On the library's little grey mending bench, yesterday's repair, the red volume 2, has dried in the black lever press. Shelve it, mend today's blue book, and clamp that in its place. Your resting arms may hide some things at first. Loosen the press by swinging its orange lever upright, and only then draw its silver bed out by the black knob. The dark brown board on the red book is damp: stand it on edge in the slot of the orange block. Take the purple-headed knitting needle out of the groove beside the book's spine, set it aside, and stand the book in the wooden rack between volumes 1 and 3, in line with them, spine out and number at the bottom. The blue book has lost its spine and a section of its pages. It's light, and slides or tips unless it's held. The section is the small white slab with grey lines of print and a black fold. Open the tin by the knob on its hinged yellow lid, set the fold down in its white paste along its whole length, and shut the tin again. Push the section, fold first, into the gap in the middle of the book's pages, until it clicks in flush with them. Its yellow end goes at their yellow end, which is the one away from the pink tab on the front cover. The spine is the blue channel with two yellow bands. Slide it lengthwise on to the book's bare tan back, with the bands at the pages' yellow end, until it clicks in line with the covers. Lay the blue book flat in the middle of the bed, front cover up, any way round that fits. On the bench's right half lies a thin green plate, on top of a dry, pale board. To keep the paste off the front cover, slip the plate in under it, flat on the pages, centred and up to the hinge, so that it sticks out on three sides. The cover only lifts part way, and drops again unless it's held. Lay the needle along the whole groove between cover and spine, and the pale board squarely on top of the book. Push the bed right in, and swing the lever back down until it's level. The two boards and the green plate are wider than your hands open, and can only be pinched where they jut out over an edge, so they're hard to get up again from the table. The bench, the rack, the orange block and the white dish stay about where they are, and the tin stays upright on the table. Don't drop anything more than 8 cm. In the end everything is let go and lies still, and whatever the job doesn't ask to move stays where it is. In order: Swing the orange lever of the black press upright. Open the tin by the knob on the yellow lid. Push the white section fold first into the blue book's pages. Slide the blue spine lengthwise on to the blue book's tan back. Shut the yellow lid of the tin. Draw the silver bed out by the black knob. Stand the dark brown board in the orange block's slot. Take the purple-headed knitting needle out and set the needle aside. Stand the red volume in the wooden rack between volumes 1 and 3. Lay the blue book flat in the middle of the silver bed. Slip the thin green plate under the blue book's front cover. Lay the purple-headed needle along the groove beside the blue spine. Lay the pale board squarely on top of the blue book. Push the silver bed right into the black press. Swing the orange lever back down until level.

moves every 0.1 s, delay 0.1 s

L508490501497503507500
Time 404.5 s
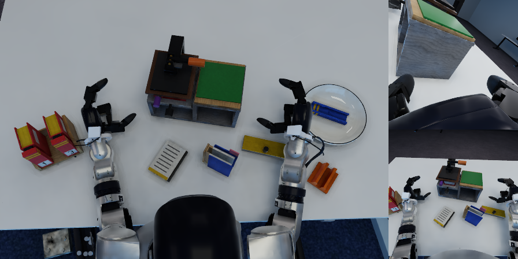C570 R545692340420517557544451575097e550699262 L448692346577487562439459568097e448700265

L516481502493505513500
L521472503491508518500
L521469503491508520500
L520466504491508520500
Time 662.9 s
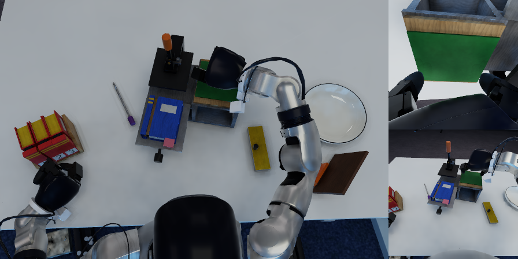C570 R516674349504591540400502507075e552658294 L411700302460545580590502544000e421668227

hold
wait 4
R500498500
hold
hold
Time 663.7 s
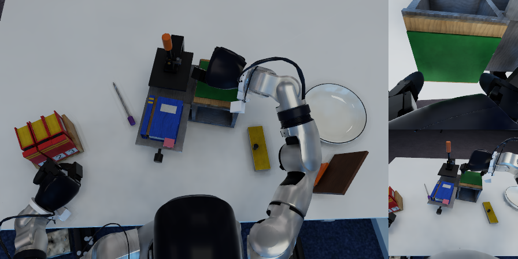C570 R516674349504591540400502507075e552659294 L411700302460545580590502544000e421668227

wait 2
R500507500
R499515500
R499517501
R500515501
R500511501
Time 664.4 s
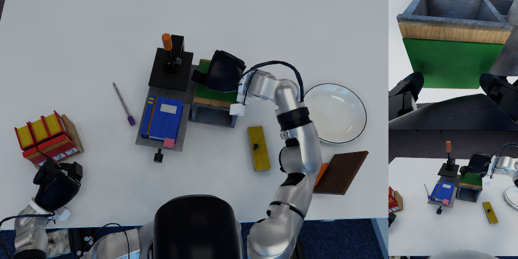C570 R516678349503592540400500507075e552660294 L411700302460545580590502544000e421668227

R499510500
R500510500
R501510499
R501510499498508498500
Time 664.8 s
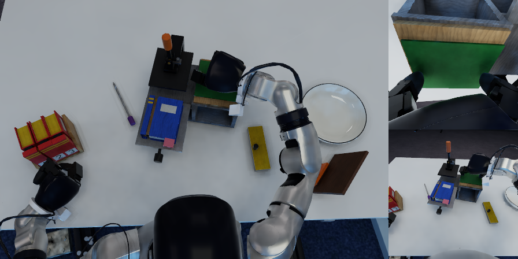C570 R515678350502591542400499507075e552661293 L411700302460545580590502544000e421668227

R501510499498516498500
R501509498498521499500
R500509496497521499500
R500509496497521499500
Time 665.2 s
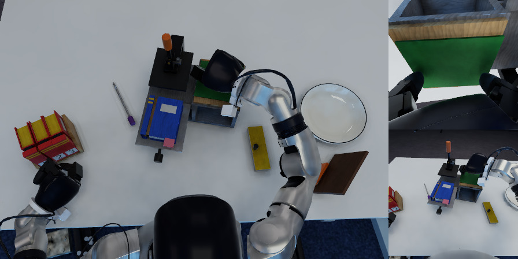C570 R516678350510590542403500525075e553665292 L411700302460545580590502544000e421668227

R500509496497521500500
R501509497497521499500
R503509497497522499500
R504509497497522499500
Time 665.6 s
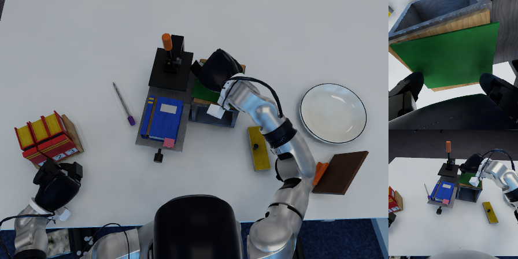C570 R515678349519591537412499548075e552669292 L411700302460545580590502544000e421668227

R504510497498522499500
R505510497498522499500
R506510497498523499500
R506510496497523499500
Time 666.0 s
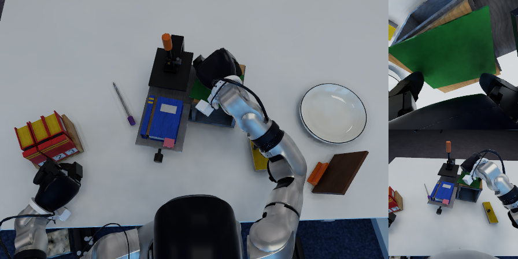C570 R516678348526591531427498569075e548672293 L411700302460545580590502544000e421668227

R506510495497523498500
R506511495497523498500
R508510496497523499500
R508510496497523499500
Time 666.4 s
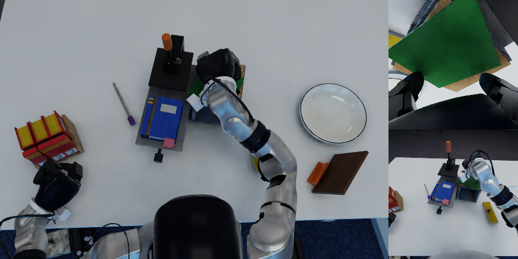C570 R516678347533592523447498585075e543672294 L411700302460545580590502544000e421668227

R508511495496523499500
R509511495497524499500
R509511494497524499500
R509511494497524499500
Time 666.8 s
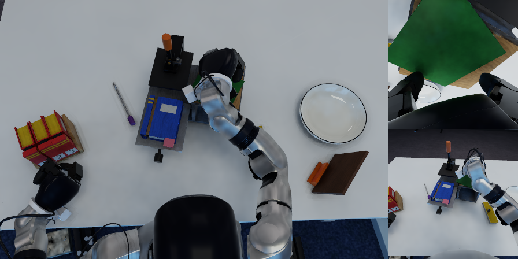C570 R518678347537592513471498596075e537671296 L411700302460545580590502544000e421668227

R509511493496523499500
R510511493496523499500
R509511493496523499500
R507510494497516499500
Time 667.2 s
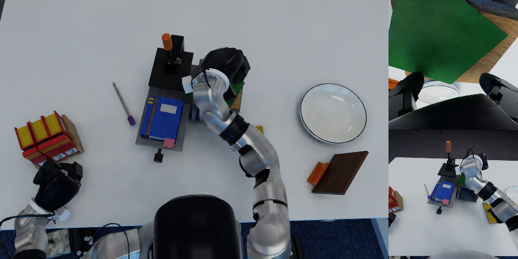C570 R520678346538592502496499600075e532669297 L411700302460545580590502544000e421668227

R504511494497509499500
R501497495497503498500
R501483495497502498500
R500485497
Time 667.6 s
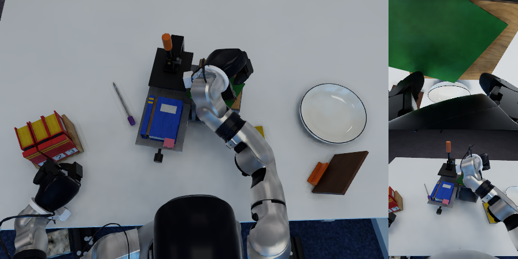C570 R521677345538593495507502600075e530668298 L411700302460545580590502544000e421668227

R500491499e502491502
R499498499e502496501
R499498500
R498500500
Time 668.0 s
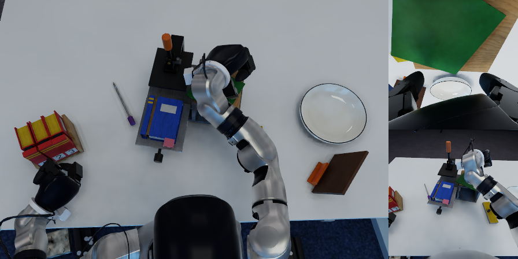C570 R522674345538592494508504600075e531664298 L411700302460545580590502544000e421668227

hold
R499498500
R499498500
hold
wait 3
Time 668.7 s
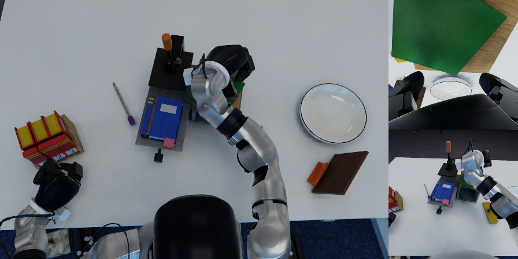C570 R521675345538592494508504600075e531664298 L411700302460545580590502544000e421668227

hold
hold
hold
hold
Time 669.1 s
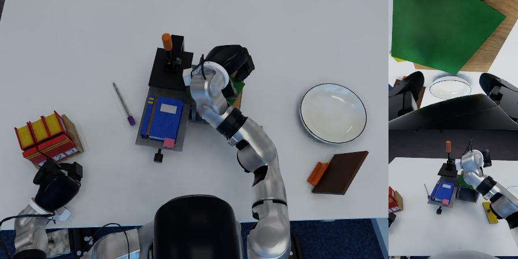C570 R521674345539592495508503600075e531664298 L411700302460545580590502544000e421668227

hold
R498493499500494496500
R496486498500487492500
R494484496499482488500
R493487495497481487500
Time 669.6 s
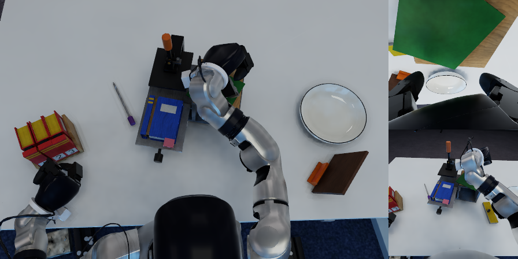C570 R521671344545589500499501600075e533664298 L411700302460545580590502544000e421668227

R493490494497481486500
R494491494497481486500
R494492494497481486500
R494493493496482486500
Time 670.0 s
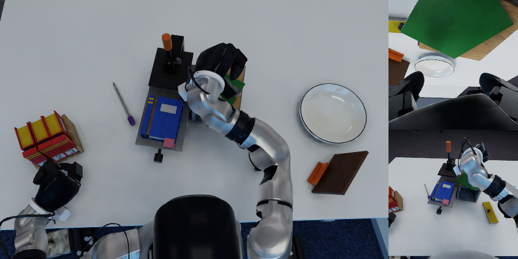C570 R520666342559580511477504597075e537662298 L411700302460545580590502544000e421668227

R494494493496482486500
R495494492496482486500
R495495492496483486500
R495496492496483485500
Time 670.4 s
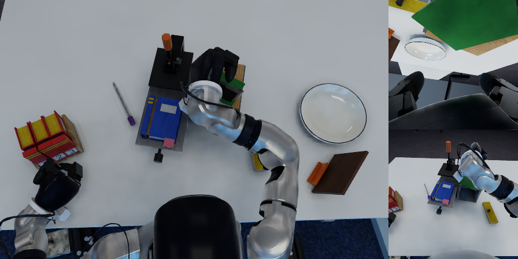C570 R519663340569568523459512590075e541661298 L411700302460545580590502544000e421668227

R495497491496483485492
R496498491496484485492
R495498490496484485490
R496499491495484485493
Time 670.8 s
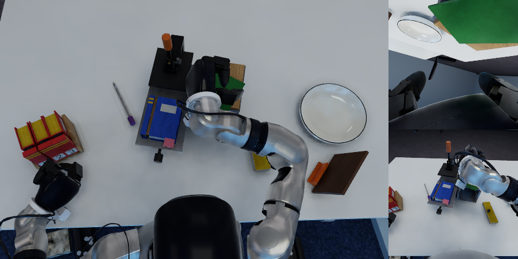C570 R518661337576554536445523581069e545659297 L411700302460545580590502544000e421668227

R497500490495485484491
R497501490495485484493
R496502490494486484491
R497503490494486483493e508488496
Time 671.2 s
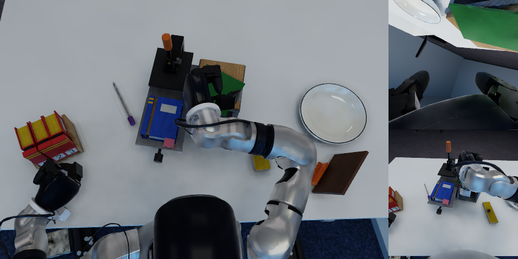C570 R517660334578539549438537569060e548656296 L411700302460545580590502544000e421668227

R498504490494487483491e507488496
R498506490494487483493
R497508490493487483491
R498507490493488483493
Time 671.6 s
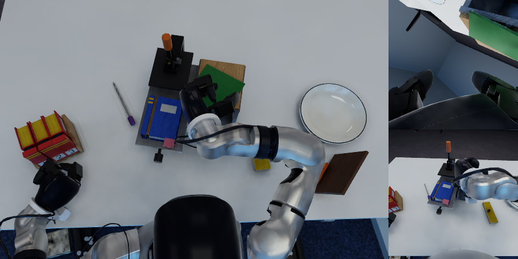C570 R516660330576524561437553557051e550652295 L411700302460545580590502544000e421668227

R498508490492488483491
R498509490492489482493
R499510490492489482490
R499511490492490482492
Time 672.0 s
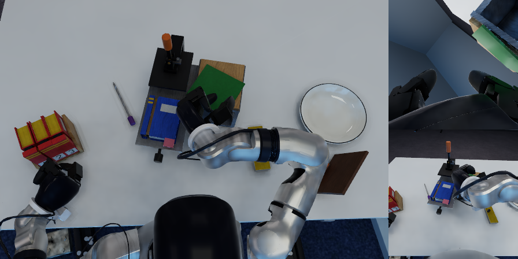C570 R514661327569511571444570545042e551649294 L411700302460545580590502544000e421668227

R499513490491491482489
R499514490490491482492
R499515491489492481490
R499516492489492481493
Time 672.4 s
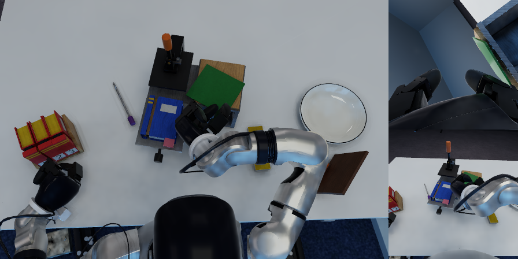C570 R513664324561500579457584533032e549647294 L411700302460545580590502544000e421668227

R499518493488493481495
R501519494488495481500
R501520496487496481500
R502520498487498483500
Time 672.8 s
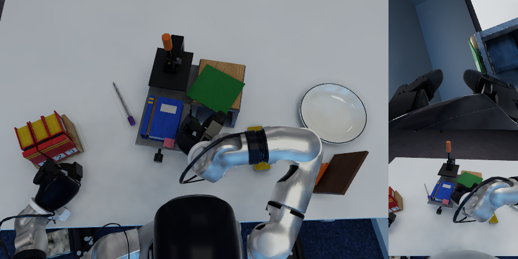C570 R511669321551494586476595520027e546645295 L411700302460545580590502544000e421668227

R503515499490500488500
R503513500491501491500
R502512501491501493500
R501512502491501493500
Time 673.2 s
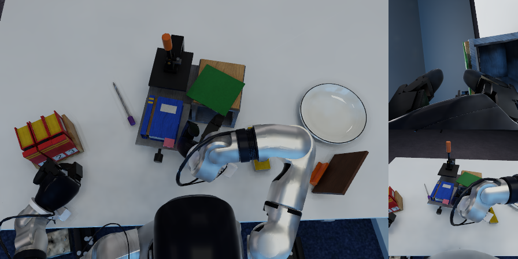C570 R511673321547494588492599512027e542645296 L411700302460545580590502544000e421668227

R502510502492502494500
R503509503493502495500
R504509504494502496500
R504508505494502497500
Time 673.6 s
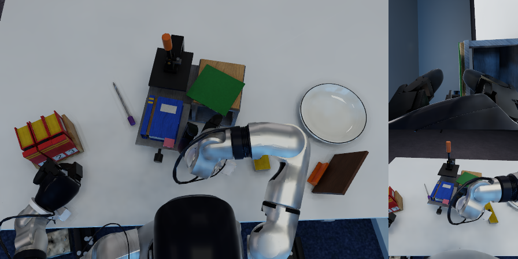C570 R511676323546495589500600506027e540645297 L411700302460545580590502544000e421668227

R503506504495502499500
R502505502496503500500
R501503501498502501500
R501503500498502501500
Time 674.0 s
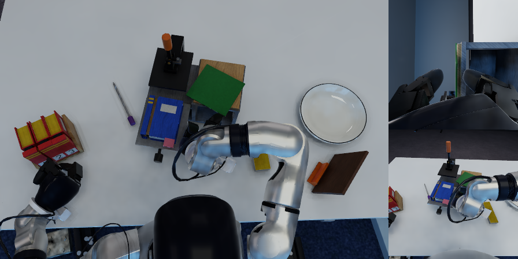C570 R511677324546496589503600503027e539645297 L411700302460545580590502544000e421668227

R501503500498502501500
R502503500498502501500
R502503500498502501500
R502502500498502501500
R502502500498502501500
R502502500498502501500
R502502500498502501500
R502503500498502501500
R501502500498502501500
hold
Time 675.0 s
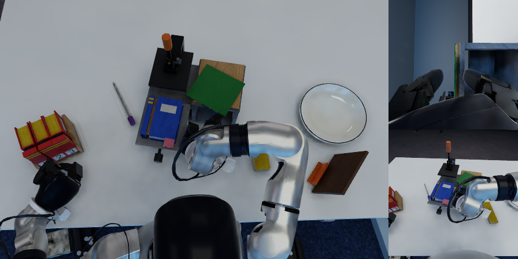C570 R511678324547497588504600502027e539645297 L411700302460545580590502544000e421668227

hold
hold
hold
hold
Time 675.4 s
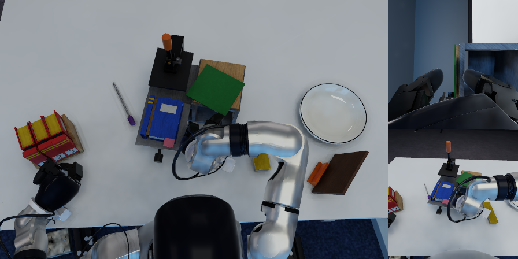C570 R512678324547497588503600502027e539646297 L411700302460545580590502544000e421668227

hold
hold
hold
R503501505
R505501509
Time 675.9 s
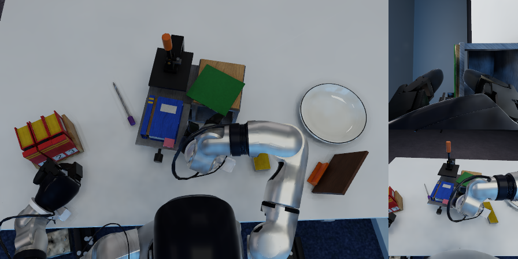C570 R512678324548498588503600501027e539646297 L411700302460545580590502544000e421668227

R507500511
R506498510
R505498509
R505498508
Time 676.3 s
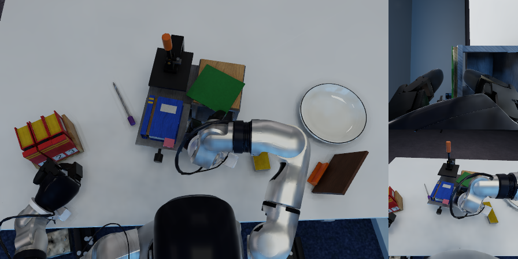C570 R513678326548499588503600499027e541647297 L411700302460545580590502544000e421668227

R505498508
R505498507
R504499507
R503498505
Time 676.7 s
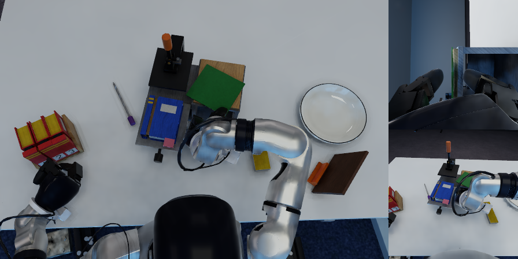C570 R514678329548499588503600499027e542647297 L411700302460545580590502544000e421668227

R502498504
R501498502
R501498502
R501498502
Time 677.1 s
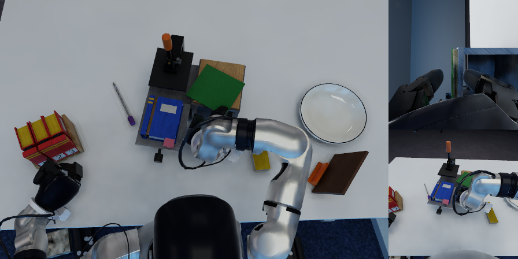C570 R515678329548499588503600499027e542647297 L411700302460545580590502544000e421668227

R501498502
R501498502
R501498502
R501498502
R501499501
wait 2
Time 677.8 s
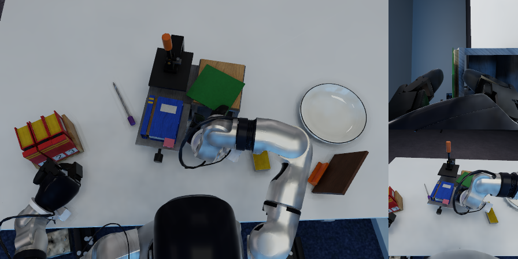C570 R515678330548498588503600500027e542647297 L411700302460545580590502544000e421668227

hold
R500500500501500500475
R500500500501500500475
R500500500500500500485
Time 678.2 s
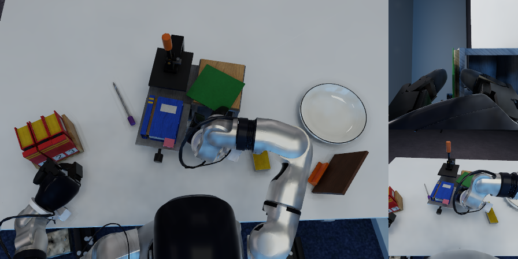C570 R515678330548498588503600501011e542647297 L411700302460545580590502544000e421668227

hold
hold
hold
R500498498
R501495498
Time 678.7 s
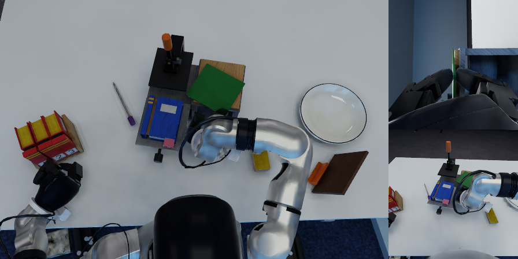C570 R515678330548498588503600501002e542647297 L411700302460545580590502544000e421668227

R503490496
R504488495
R502491496
R500496498
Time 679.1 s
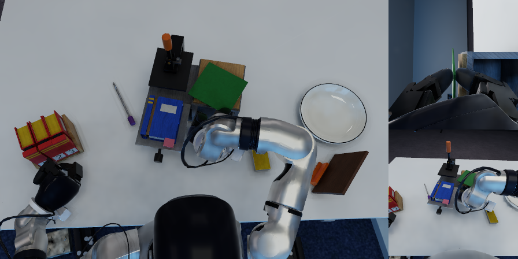C570 R516675329548498588503600501002e543645296 L411700302460545580590502544000e421668227

R499498499
R499498499
hold
hold
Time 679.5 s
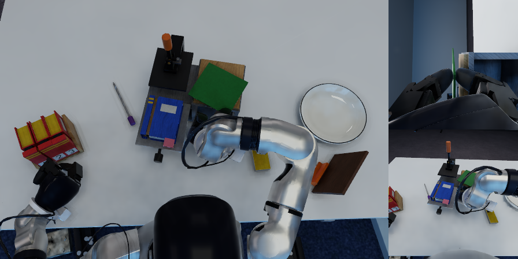C570 R516675329548498588503600501002e544645296 L411700302460545580590502544000e421668227

hold
hold
hold
hold
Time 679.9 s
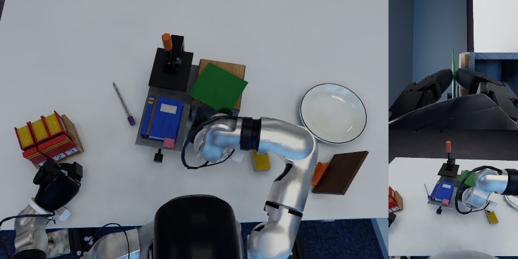C570 R516674329548498588503600501002e544644296 L411700302460545580590502544000e421668227

hold
R502497497503500508500 L512492503498493501500
R504494493506499515500 L525485506496487502500
R503495494506499513500 L525484506498490502500
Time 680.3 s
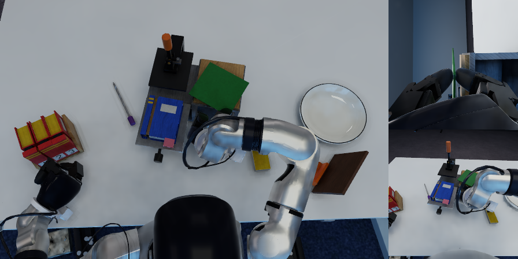C570 R518674328549500587498600502002e545645295 L412700302455547576587504549000e421667227

R499493495507497513500 L527481510499490501500
R500492495508498515500 L527480513497487501500
R501493496507498513500 L526483510497490501500
R498491497507497514500 L527483509495491499500
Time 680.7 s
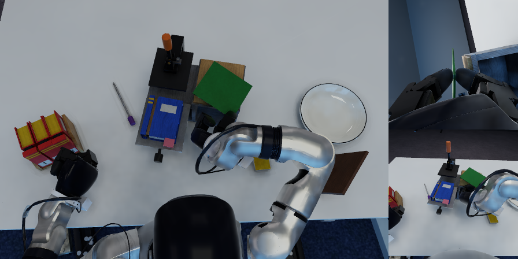C570 R519672325548502588481598508002e553647292 L421693306444548567579507561000e420664227

R498490497507497516500 L528483510493489498500
R499492498506498514500 L526485509494492498500
R497491498508496514500 L527488506493492497514
R497490498509496516500 L528487506491490496507
